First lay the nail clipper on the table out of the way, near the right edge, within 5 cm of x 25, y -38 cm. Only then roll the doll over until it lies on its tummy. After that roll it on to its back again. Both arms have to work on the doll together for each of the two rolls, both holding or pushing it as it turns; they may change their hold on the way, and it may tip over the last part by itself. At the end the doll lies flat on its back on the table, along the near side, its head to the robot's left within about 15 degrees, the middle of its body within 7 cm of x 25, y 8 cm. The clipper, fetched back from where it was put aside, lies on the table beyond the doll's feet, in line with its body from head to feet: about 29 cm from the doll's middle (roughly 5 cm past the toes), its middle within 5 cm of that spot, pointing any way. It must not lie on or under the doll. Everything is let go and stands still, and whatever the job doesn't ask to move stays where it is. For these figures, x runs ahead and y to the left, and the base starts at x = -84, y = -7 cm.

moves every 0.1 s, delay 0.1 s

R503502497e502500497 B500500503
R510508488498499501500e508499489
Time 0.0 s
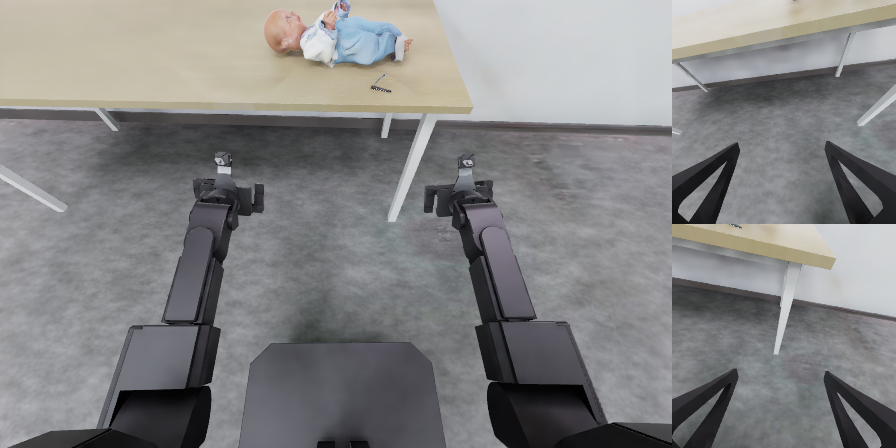C560 R570630353507553584599486501099e579607234 L439628352492550586599515500099e432608233

R523514476495498503500e517497479
R541520459492499502500e526494465
R550518448491498502500e533489455
R552509442492496503500e538483450
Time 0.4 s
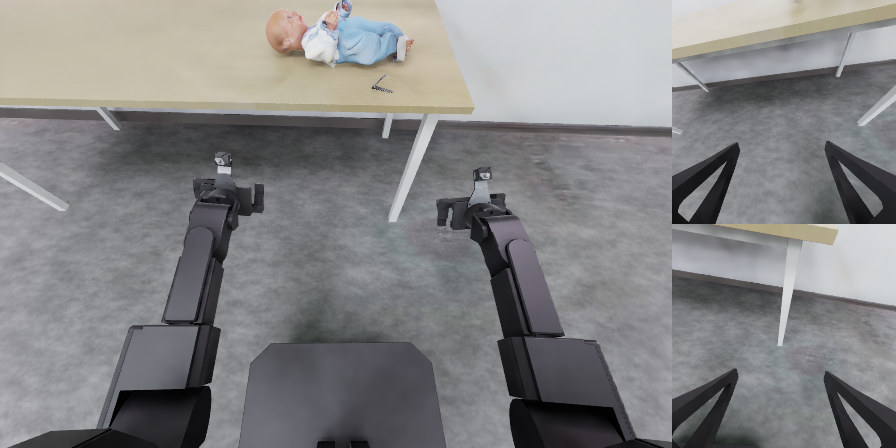C560 R579636343499560580599492507099e586605226 L439628352492550586599515500099e432608233

R554497439493494502500e541476447
R553485436494491500500e544469446
R548473437496489499500e545461447
R541460440497486499500e545453451
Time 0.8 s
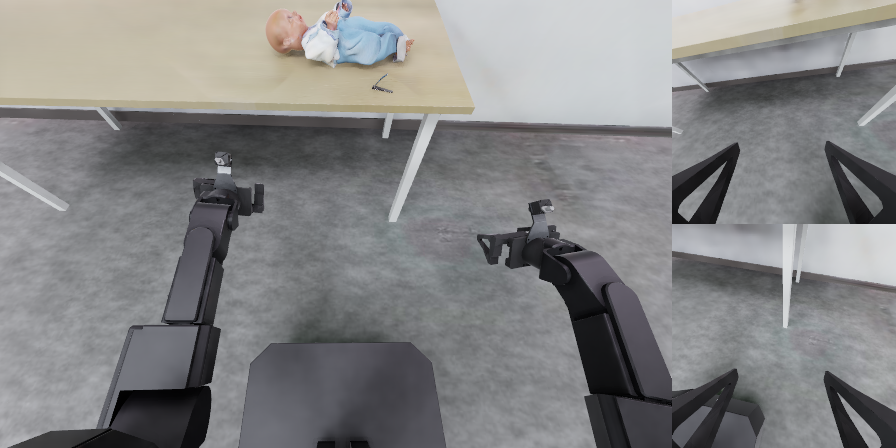C560 R598634319485567573598500520099e602595207 L439628352492550586599515500099e432608233

R530450444497482498500e544447457
R520442449499479496500e541442464
R507439455500476496500e538440472
R497440459499475496500e534439480
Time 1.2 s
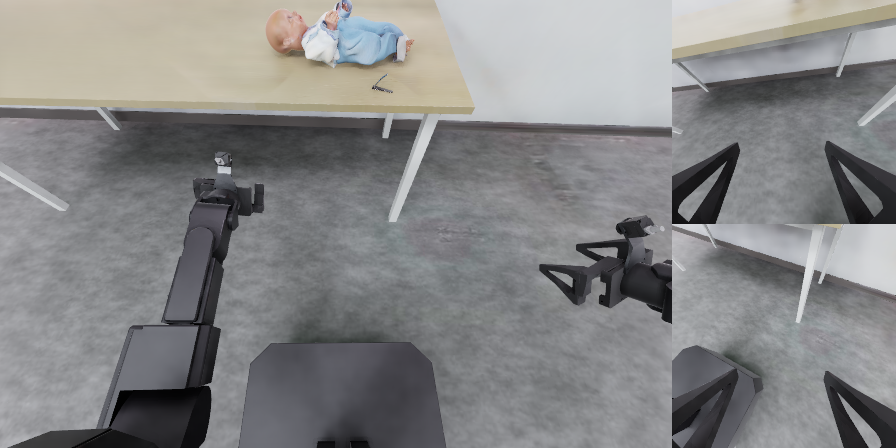C560 R607613297464569563588502547099e619574191 L439628352492550586599515500099e432608233

R489442464500474495500e531441489
R482447467500473496500e526445495
R478454471499474497500e522452501
R480463476499477497500e518459505
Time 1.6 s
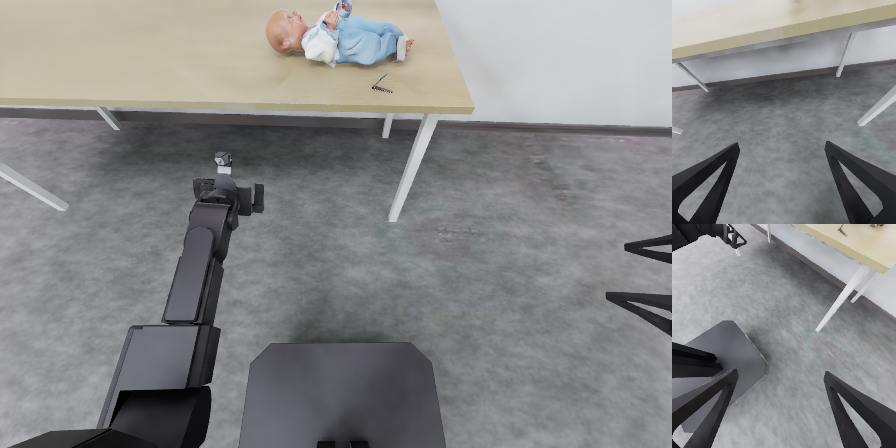C560 R602589282445569546564500577099e631552187 L439628352492550586599515500099e432608233

R481471479500480498500e514467506
R485480483499485499500e509475505
R490489490499492500500e505485503
R496497495499497499500e502493501
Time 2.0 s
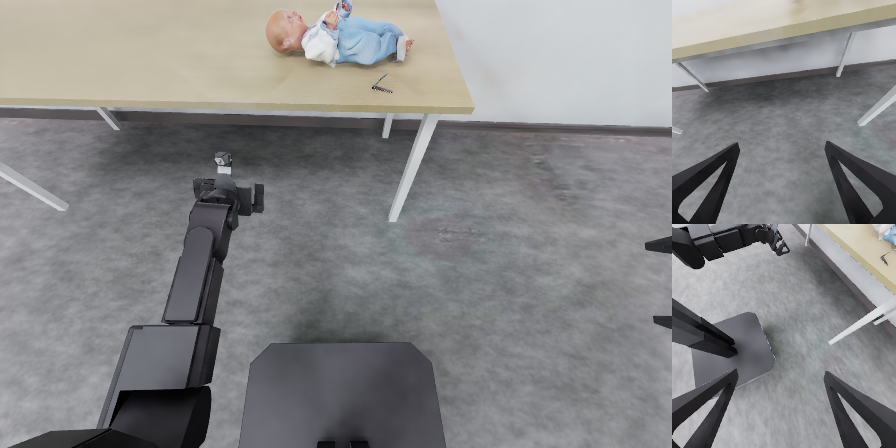C560 R596577275436570531543499590099e636540189 L439628352492550586599515500099e432608233

R498501496
R498501497
R498501498
R498501498
R498501498
R498501498
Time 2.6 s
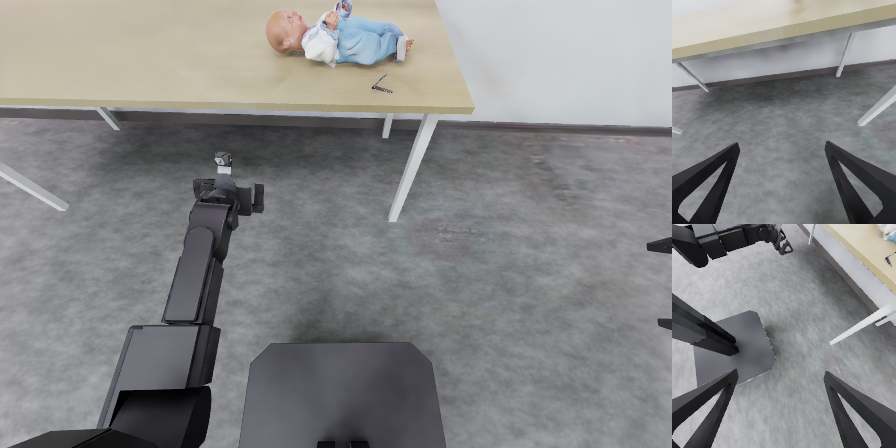C560 R595577275436571530542499591099e637539190 L439628352492550586599515500099e432608233

hold
hold
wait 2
L499498501501500501500e497499501
L494490504504501505500e489497503
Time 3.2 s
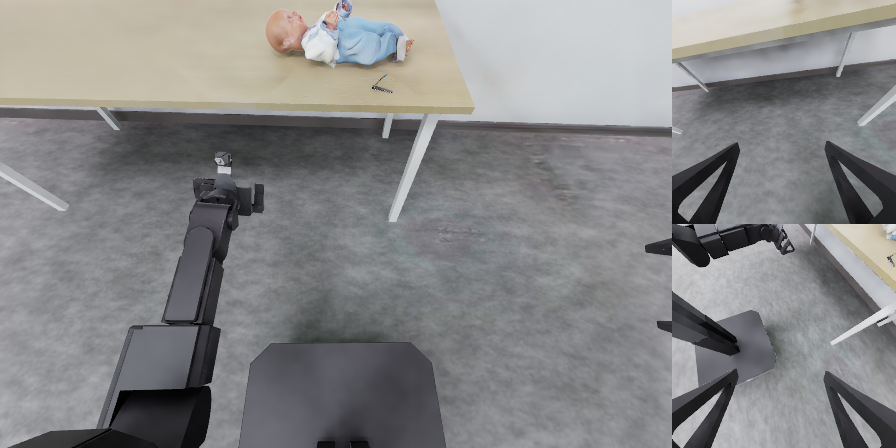C560 R595577274436571529541500591099e637539189 L438628352492550586599515501099e431607233

L490479508507503511500e478493506
L483466512511505517500e464487509
L482451516516507521500e454481513
L486441516519510525500e447474515
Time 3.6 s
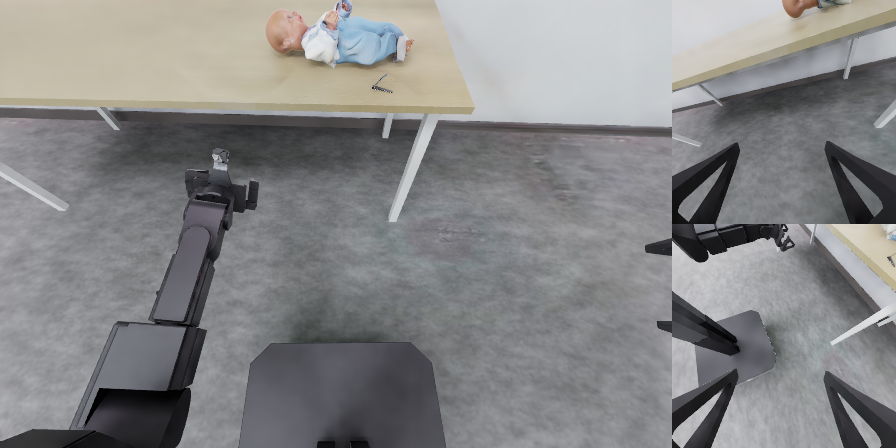C560 R595577274436571529541500591099e637539189 L434620354488539591595531499099e423604235

L492438511520513527500e443467515
L498438503521515529500e440460514
L504441495521517530500e439452513
L511447485520521531500e440444511
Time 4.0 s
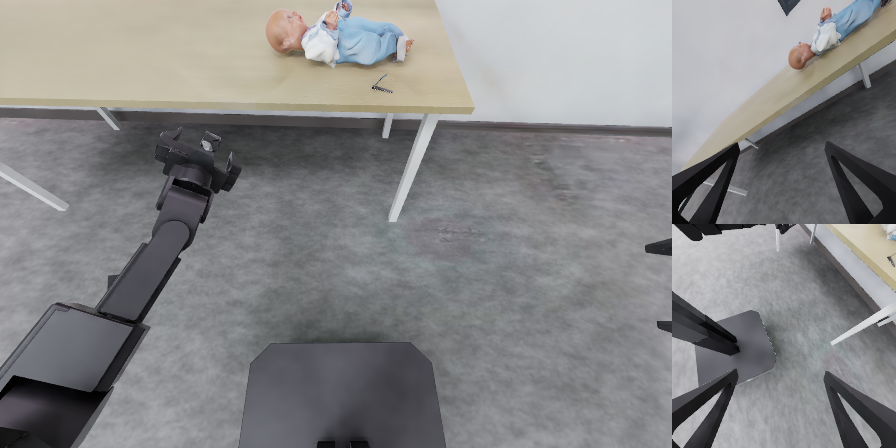C560 R595577274436571529541500591099e637539189 L430597357495507600575566499099e401590239

L515455475519523531500e443437507
L514466463516525530500e448431504
L514477453513527529500e454426500
L508486443510527528500e460423496
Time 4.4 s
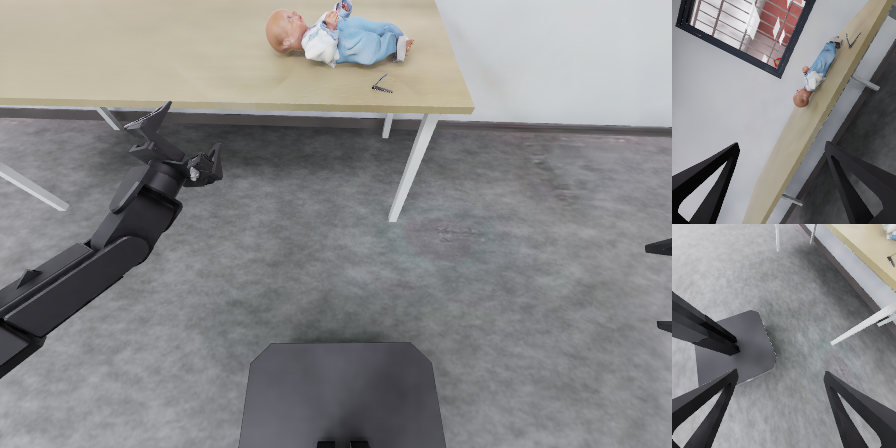C560 R595577274436571529541500591099e637539189 L436580346530485594540592501099e379565241

L502493436507526526500e468422492
L495497430503525523500e476422488
L490499427499524521500e483424485
L486497426498521518500e490428482
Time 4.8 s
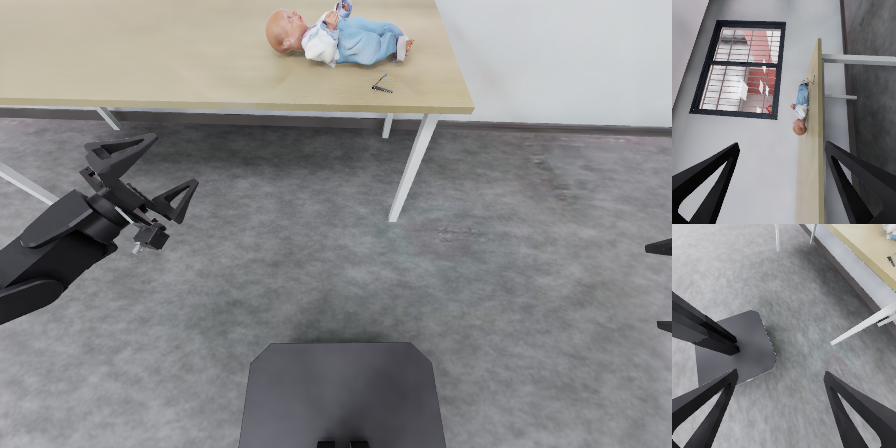C560 R595577274436571529541500591099e637539189 L436577319567495574505600502099e367535238

L484494428497518514500e496434481
L484493432495515512500e500441481
L484490439495512510500e504447480
L487489445494510507500e506455482
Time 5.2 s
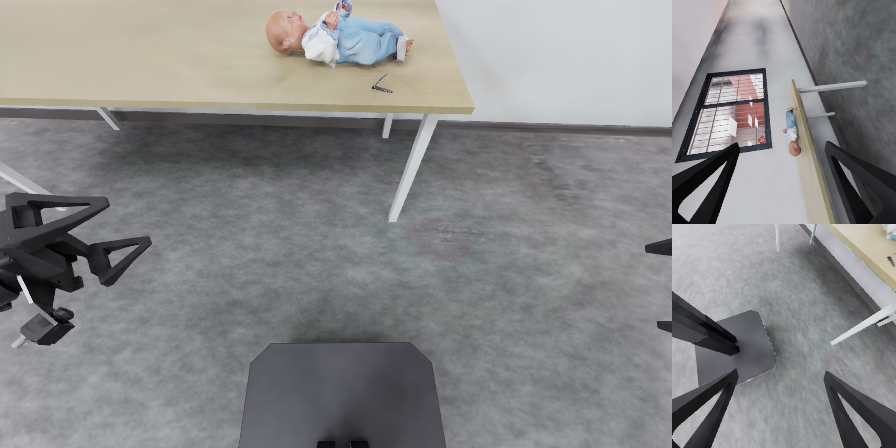C560 R595577274436571529541500591099e637539189 L430575291583512554485599500099e365510231

L491491454494508506500e506465485
L495490469497505504500e505474488
L497492482499502502500e504485492
L500496492e502494496
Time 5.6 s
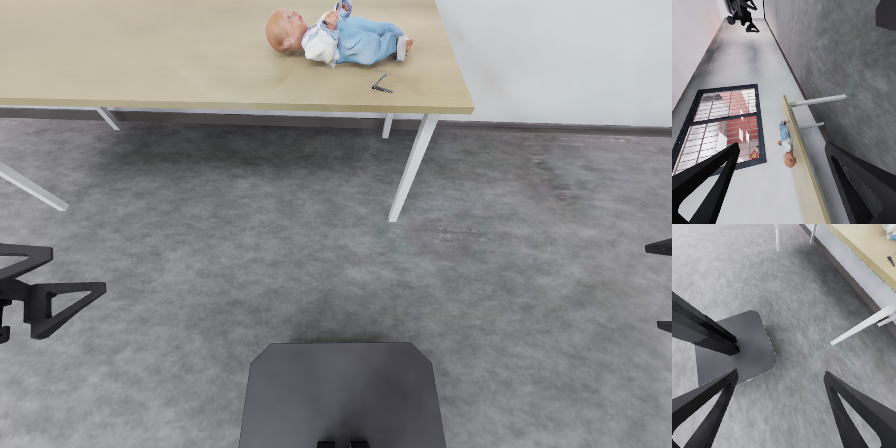C560 R595577274436571529541500591099e637539189 L427572274587522544478597495099e367497226

L501497497
L501497499
L501498499
L500497499
L501497499
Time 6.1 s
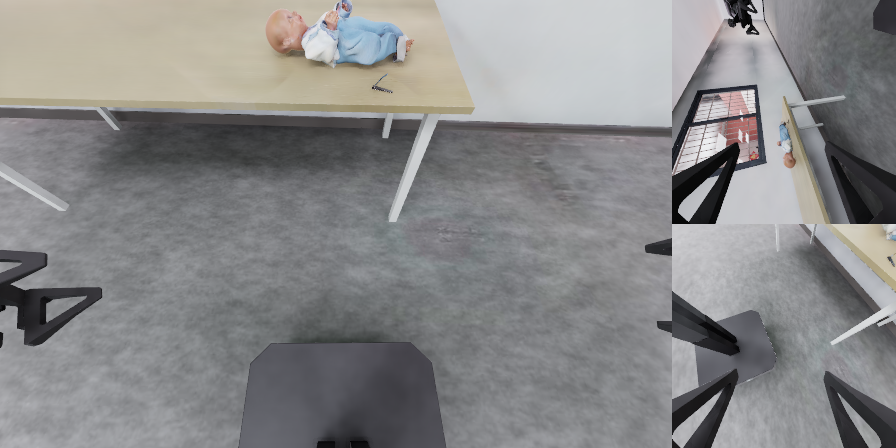C560 R595577274436571529541500591099e637539189 L427572273587522544478597495099e367496225

L500498499
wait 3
B505501500
B510502500
B515503500
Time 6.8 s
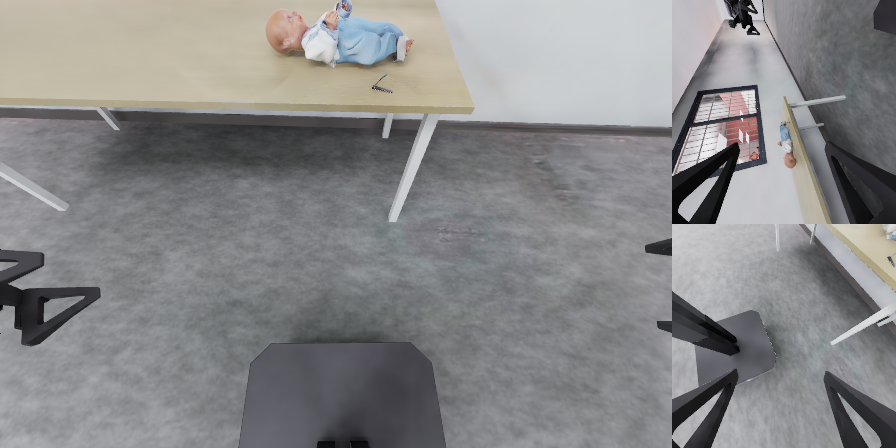C560 R595577274436571529541500591099e637539190 L427571273587522544477597495099e367496225

B518504500
B520505500
B520505500
B520505500
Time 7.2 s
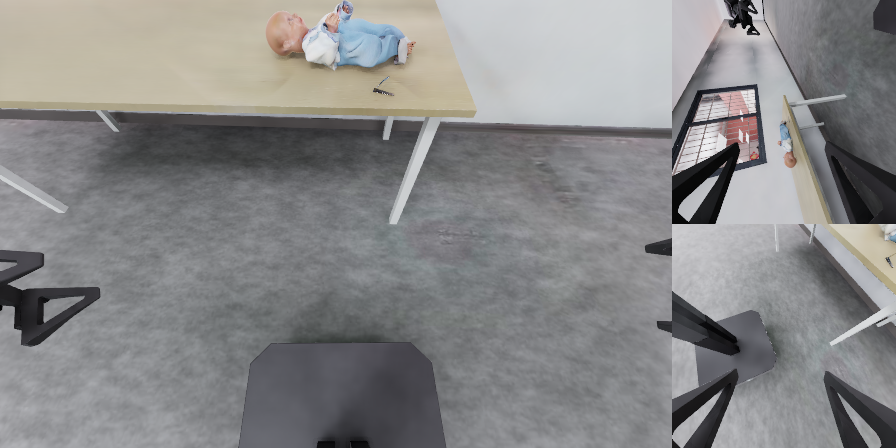C560 R597577273436571530543500590099e638539188 L429571274588522543477597496099e369496227

B520505500
B520505500
B520505500
B520505500
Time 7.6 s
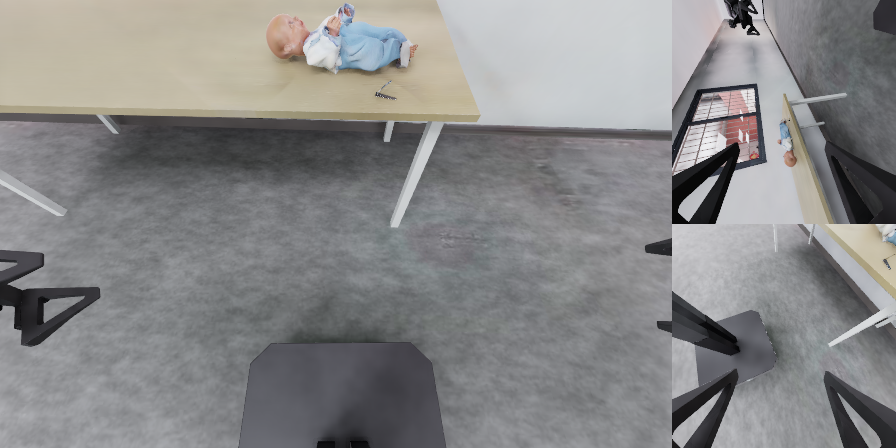C560 R592579274436571529541500591099e634541190 L424573273587522544477597495099e364498225

B520505500
B520505500
B520504500
B520504500
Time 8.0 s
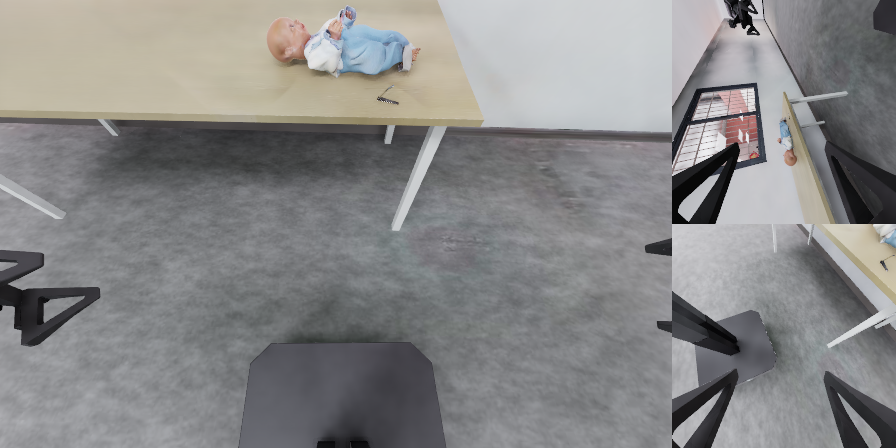C560 R595574274436571529541500591099e637536189 L427568273587522544477597495099e368493225

B520504500
B520505500
B520505500
B520505500
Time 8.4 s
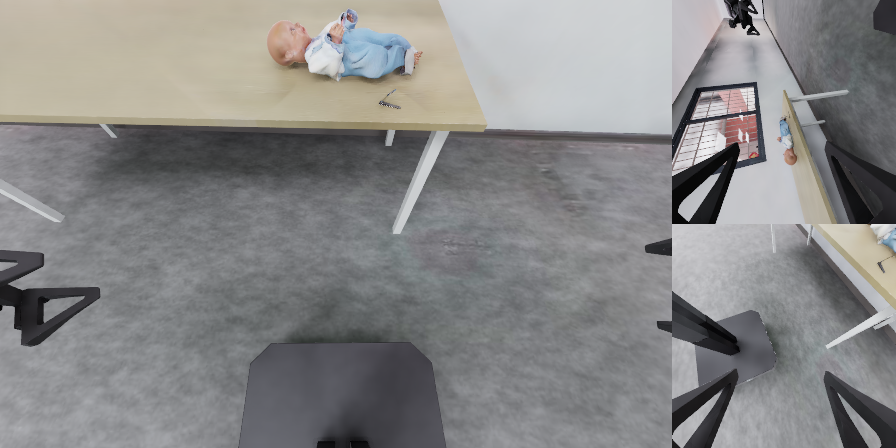C560 R595575273436571530542500591099e636537188 L427569274588522543477597496099e367494226

B520505500
B520505500
B520505500
B520505500
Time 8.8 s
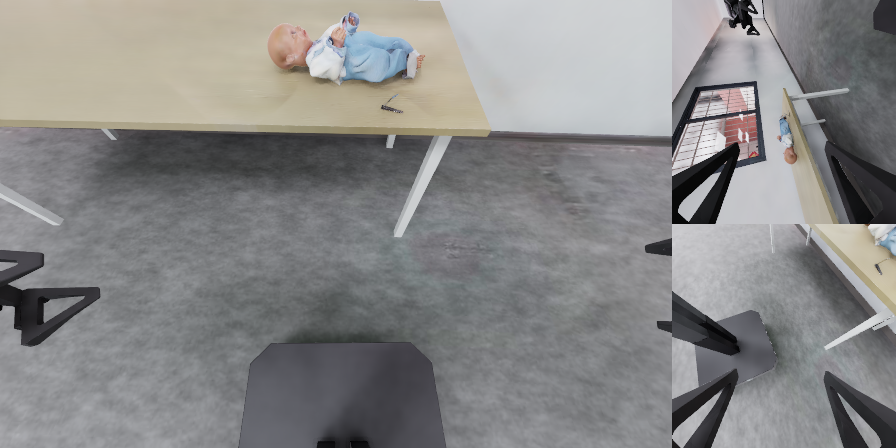C560 R596576275436571529541500591099e638538190 L428570275587522544477597495099e368495226

B520505500
B519505500
B519505500
B519505500
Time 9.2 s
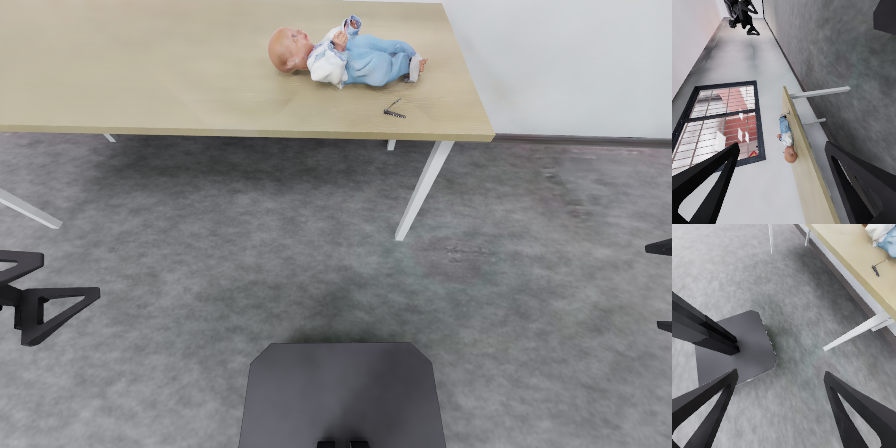C560 R600576269436571529541500591099e642538185 L432570268587522544477597495099e372495220

B520504500
B520504500
B520504500
B520505500
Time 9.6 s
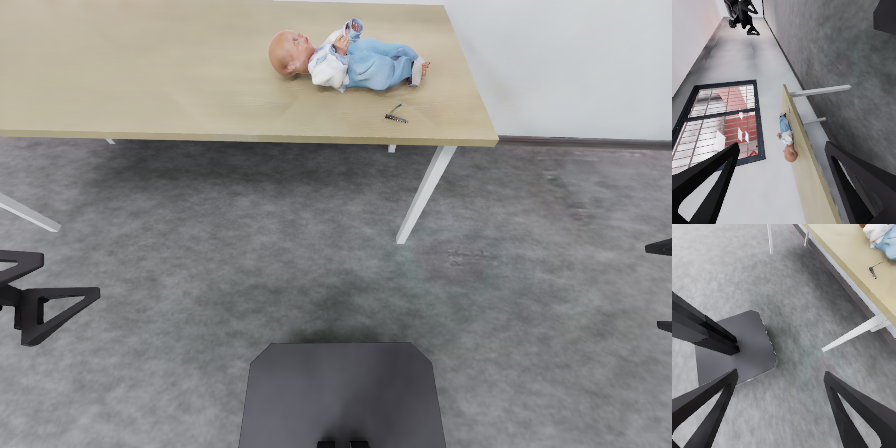C560 R597577272436571530542500591099e639538187 L429571272587522543477597495099e370495224

B520505500
B520505500
B520505500
B520505500
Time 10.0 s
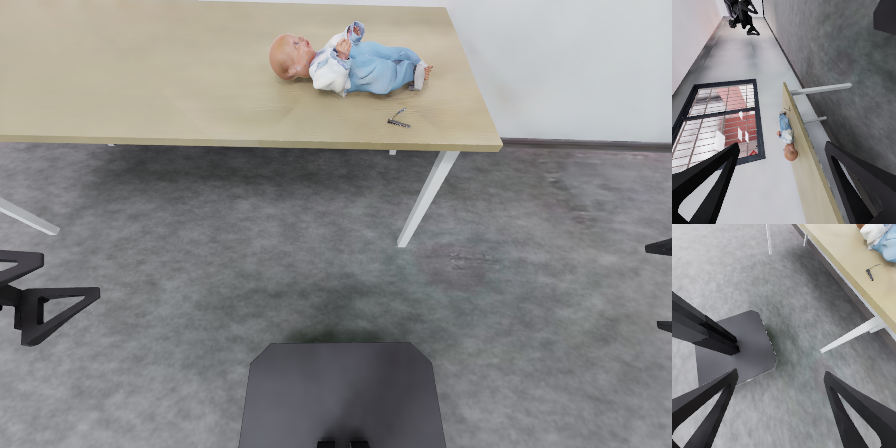C561 R596576274436571530542500591099e637538189 L428570276588522543477597496099e368495228

B520505500
B520505500
B520505500
B520505500
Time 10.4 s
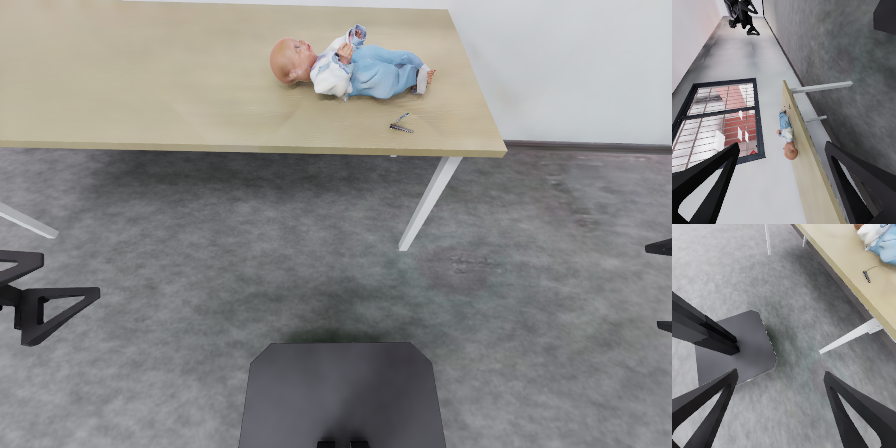C560 R594574278436571529541500591099e637535193 L426568276587522544477597495099e367492228

B520504500
B520504500
B520504500
B520505500
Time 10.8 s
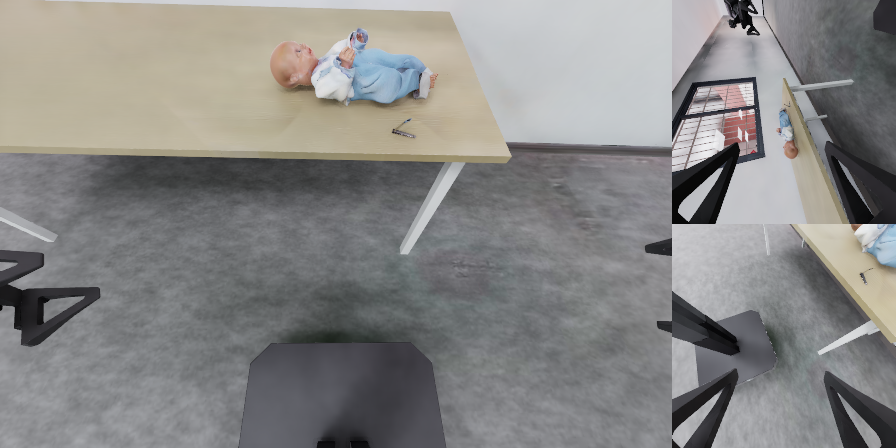C560 R593575276436571530542500591099e634536190 L425569277588522543477597496099e365493229

B520505500
B519505500
B519505500
B519505500
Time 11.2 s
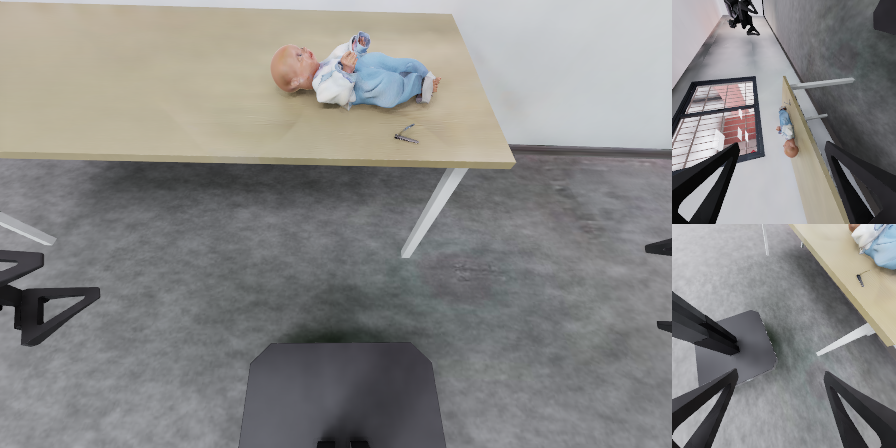C561 R596576274435571528539500592099e640538190 L428570269586522545477597495099e369495220

B520505500
B520505500
B520505500
B520505500
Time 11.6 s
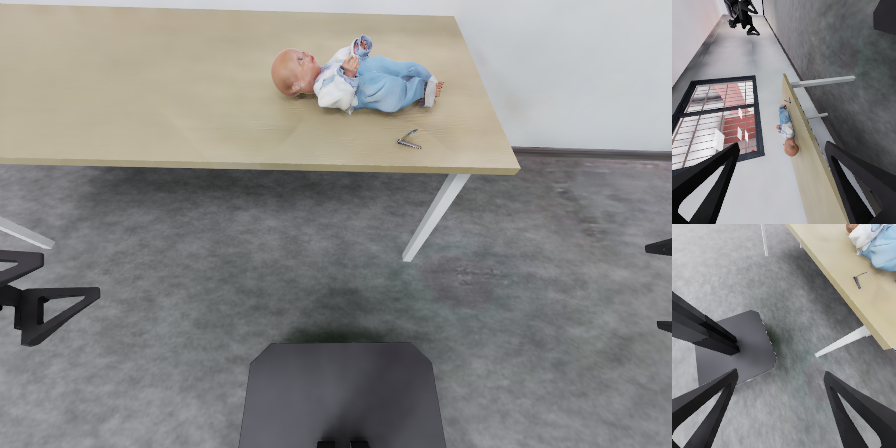C560 R596576276436571529541500591099e638538191 L429570275587522544477597495099e369495227

B520505500
B520504500
B520504500
B520504500
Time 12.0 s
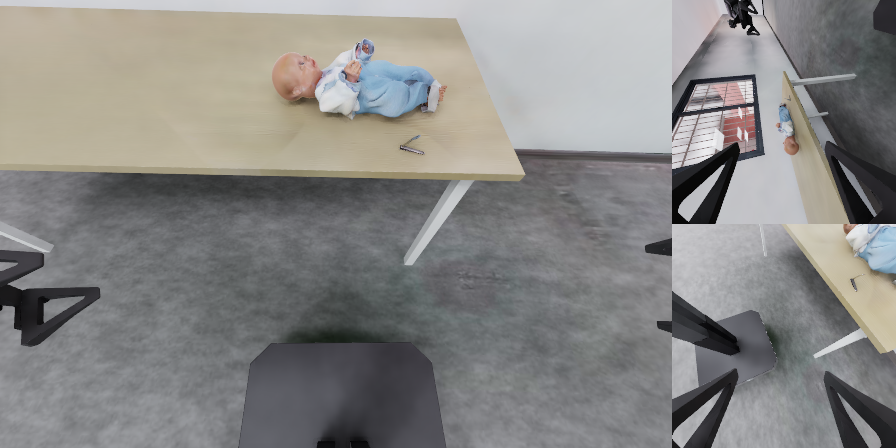C560 R599571272436571530542500591099e641533188 L432565272587522543477597495099e372490224

B520505500
B520505500
B520505500
B520505500
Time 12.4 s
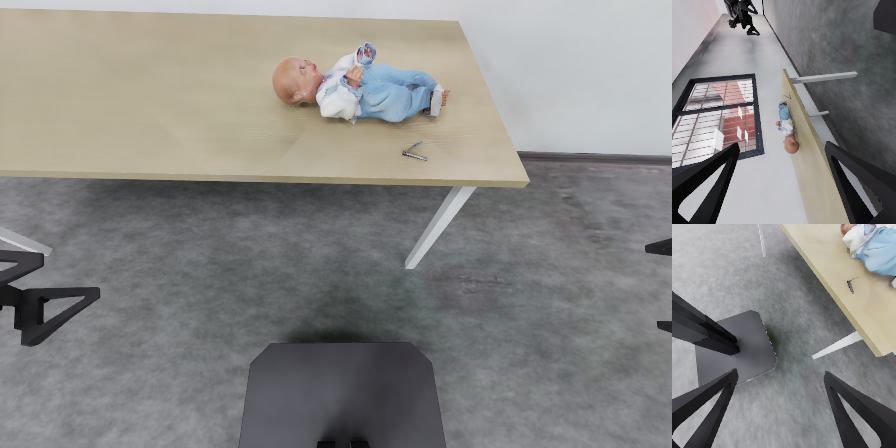C560 R595573273436571530542500591099e636534188 L427567273587522543477597495099e367491225

B520505500
B520505500
B520505500
B520505500
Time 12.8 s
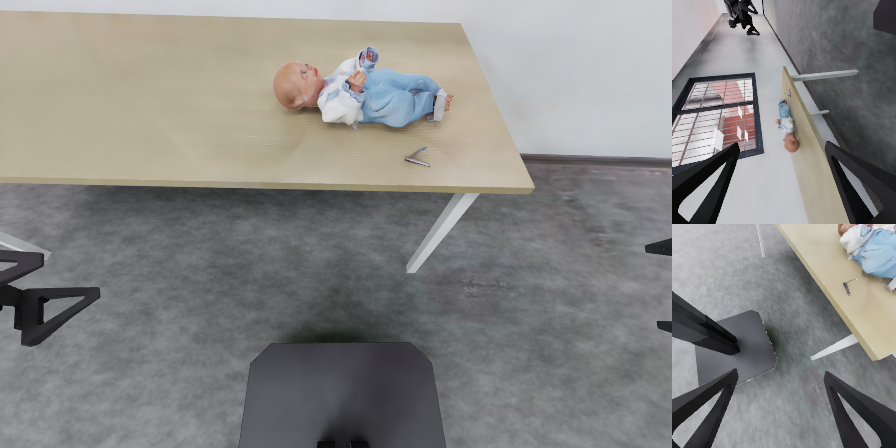C560 R595575275436571529541500591099e638537190 L428569273587522544477597495099e368494225

B519505500
B519505500
B519504500
B520504500
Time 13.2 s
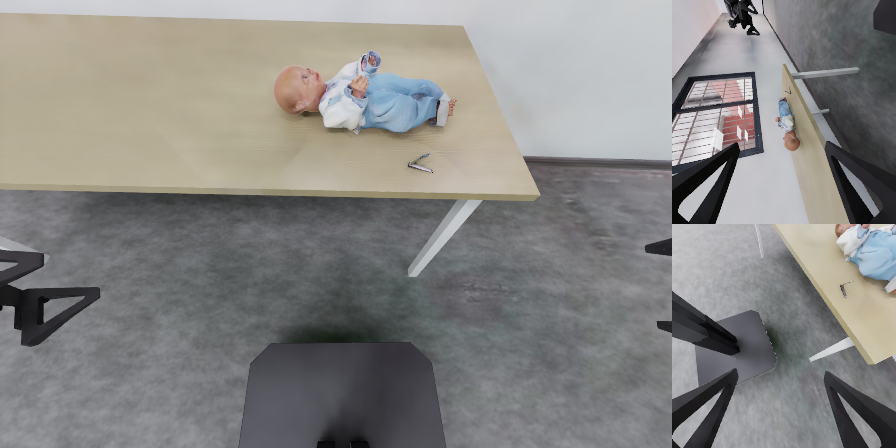C560 R595571272436571530542500591099e637533188 L427565272587522543477597495099e367490224

B520504500
B520505500
B520505500
B520505500
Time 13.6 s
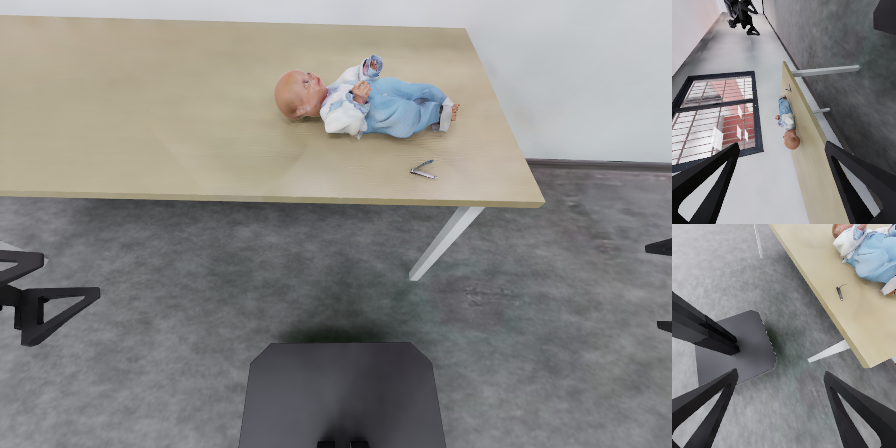C559 R595574274436571529541500591099e637536190 L427568274587522544477597495099e367493225

B520505500
B520505500
B520505500
B520505500
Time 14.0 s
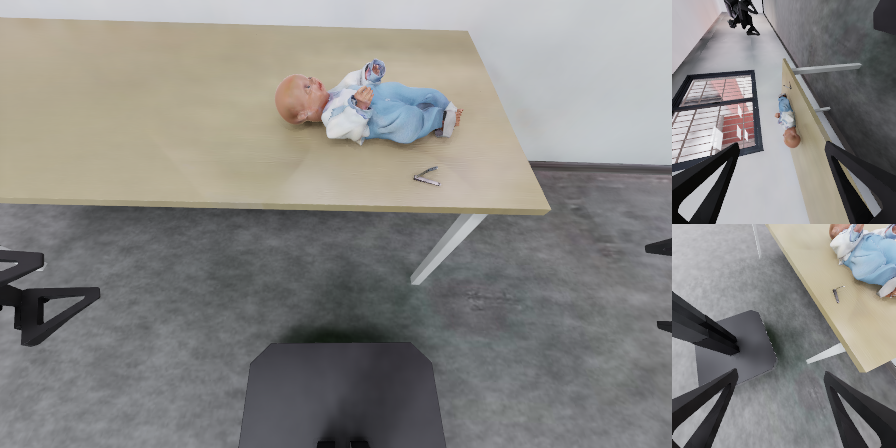C559 R599576273436571529541500591099e641538188 L431570272587522544477597495099e372495223

B520505500
B520505500
B520505500
B520505500
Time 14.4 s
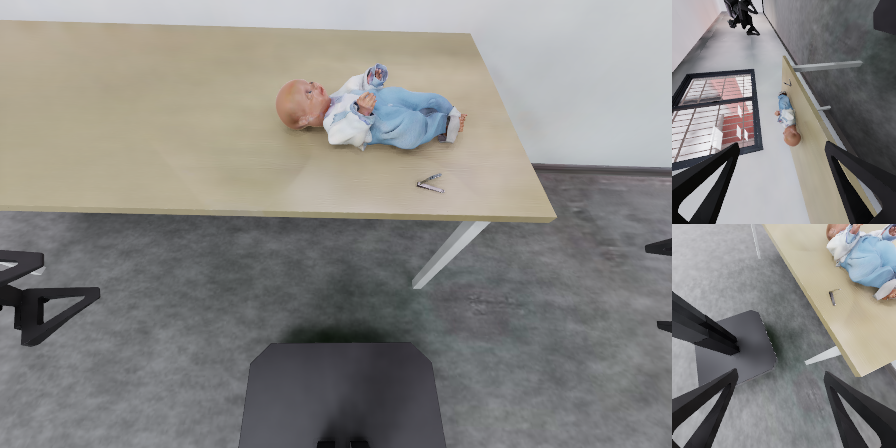C559 R597577280436571530542500591099e639538195 L429571279587522543477597495099e369496231

B520504500
B520504500
B520504500
B519505500
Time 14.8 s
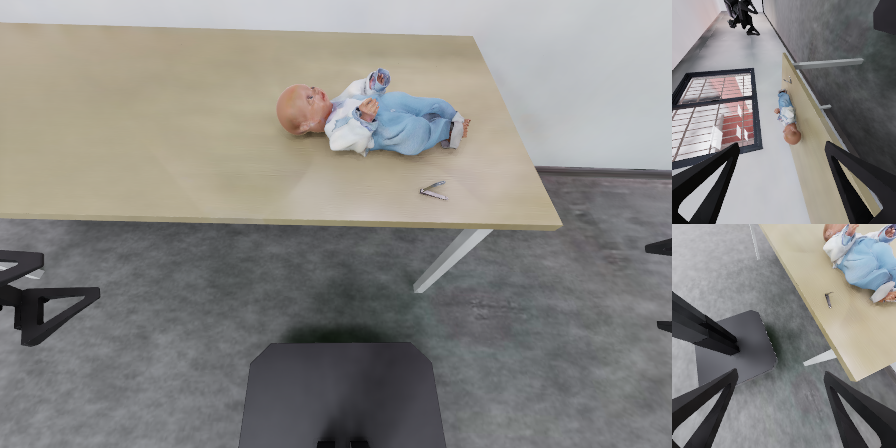C560 R596576273436571530542500591099e638537189 L428570273587522543477597495099e368495225

B519505500
B519505500
B520505500
B520505500
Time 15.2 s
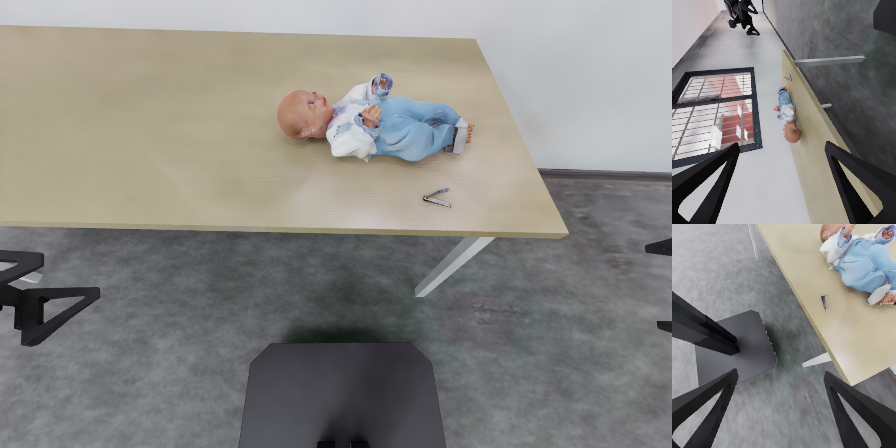C560 R596576273436571529541500591099e638538189 L428570272587522544477597495099e368495224

B520505500
B520505500
B520505500
B520505500
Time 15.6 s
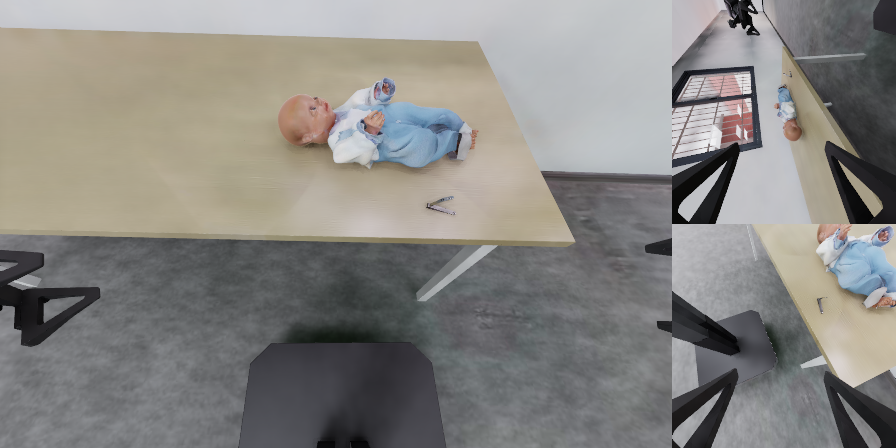C560 R595575275436571530542500591099e637537190 L427569274587522543477597495099e367494226

B520504500
B520504500
B520504500
B520505500
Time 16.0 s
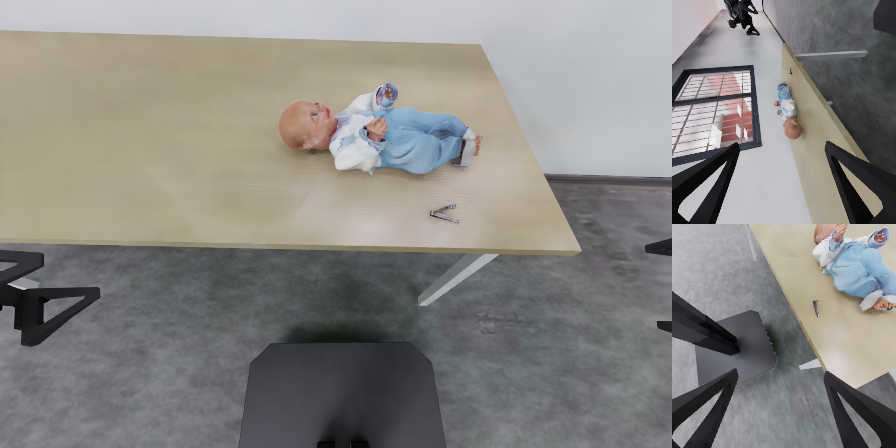C560 R595577273436571530542500591099e637538188 L427571273587522543477597495099e367495225

B520505500
B520505500
B520505500
B520505500
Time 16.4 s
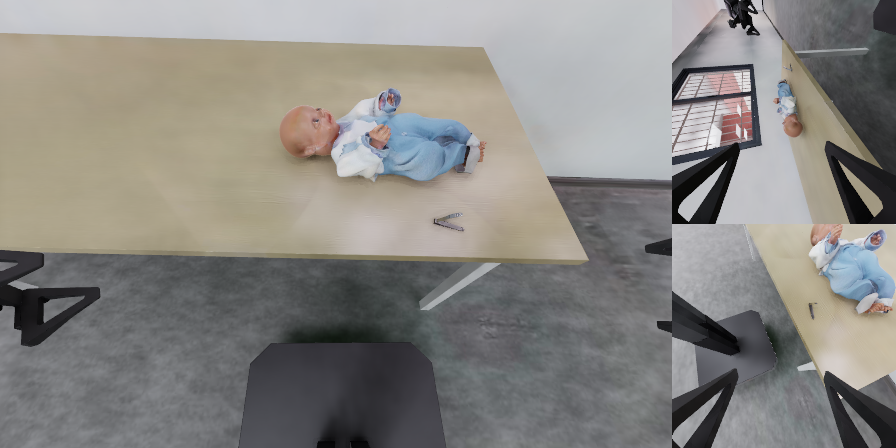C560 R596577276436571529541500591099e638538191 L428571275587522544477597495099e368495226

B520505500
B520505500
B520505500
B520505500
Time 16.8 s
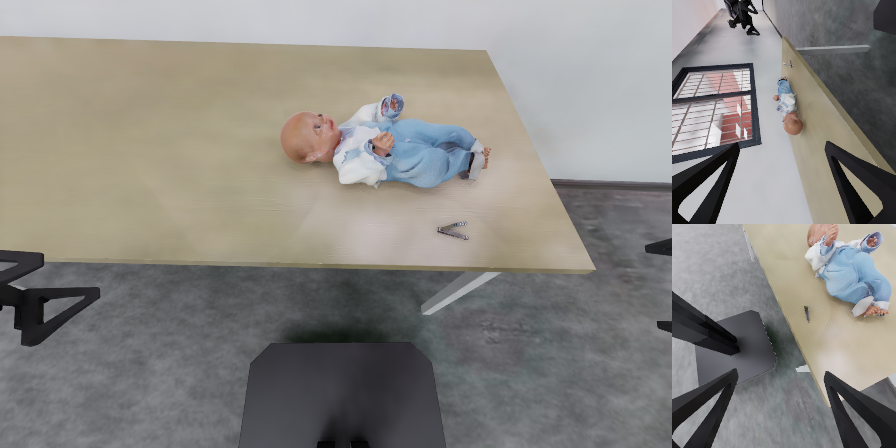C560 R594577274436571529541500591099e636539189 L426571273587522543477597495099e366496225

B520505500
B520505500
B520504500
B519504500
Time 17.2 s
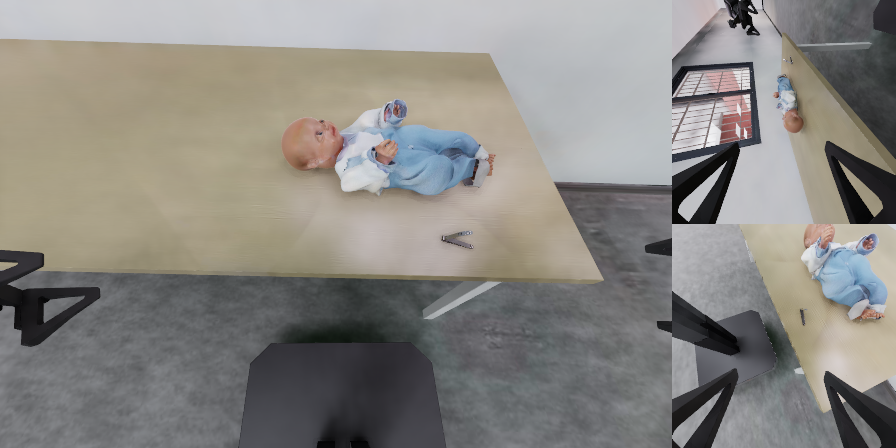C560 R597576279436571529541500591099e639538194 L429570278587522544477597495099e369495230

B519504500
B519505500
B520505500
B520505500
